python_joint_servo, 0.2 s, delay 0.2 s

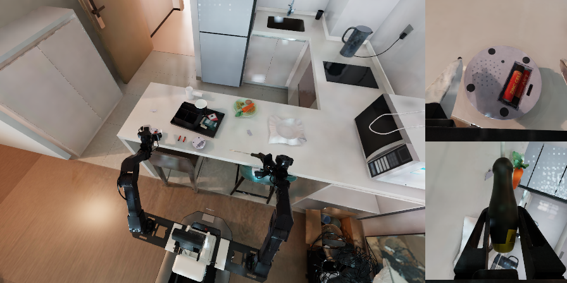R joints 2 123 -103 15 30 -115, 529 -230 146, 71 53 -46, 29 37 88, 28. L joints 15 130 -79 -25 9 -2, 554 504 65, 85 38 -37, 40 -92 -1, 101. Camera 26 -81 1023, 51 14 -85, 28 -96 0
right.servo_j([0.029, 2.142, -1.802, 0.261, 0.526, -2.000])
right.gripper.move(0.028)
left.servo_j([0.260, 2.276, -1.383, -0.437, 0.159, -0.042])
left.gripper.move(0.101)

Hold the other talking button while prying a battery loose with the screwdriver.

right.gripper.move(0.000)
left.servo_j([0.323, 2.271, -1.574, -0.137, -0.083, 0.127])
